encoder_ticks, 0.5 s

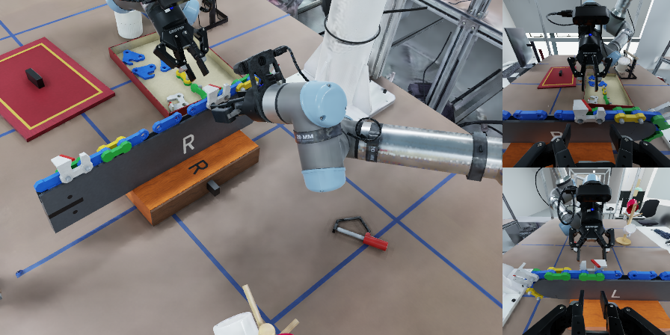R joints 38 -69 94 -16 126 7, 409 -96 215, 1 80 -60, 100 -2 0, 33. L joints -35 -122 -86 -165 -123 -7, 412 14 204, 0 -82 -57, -100 0 0, 72. Camera 936 621 904, -47 -46 -75, -75 66 7
2483,1264,3122,1870,3484,2123,33,1652,661,1066,167,652,1970,72

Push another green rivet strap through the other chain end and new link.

2329,1174,3275,1527,3227,2017,32,1652,661,1066,167,652,1970,72
